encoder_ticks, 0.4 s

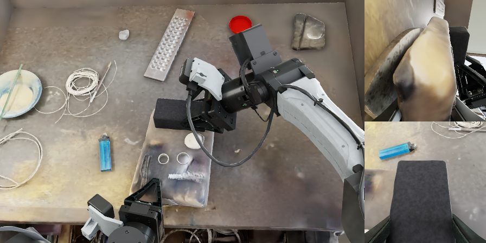R joints 28 150 135 -40 -46 -39, 478 86 81, 1 82 -58, 99 -8 -11, 48. L joints -38 105 14 72 -25 -99, 327 146 54, 94 -19 -30, 29 -5 96, 37. Camera 16 15 882, 48 9 -87, 5 -100 -8
2371,3757,3579,1592,1530,1607,48,1617,3240,2208,2864,1759,920,37

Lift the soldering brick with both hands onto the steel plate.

2371,3801,3619,1588,1517,1626,4,1626,3240,2197,2855,1770,906,30
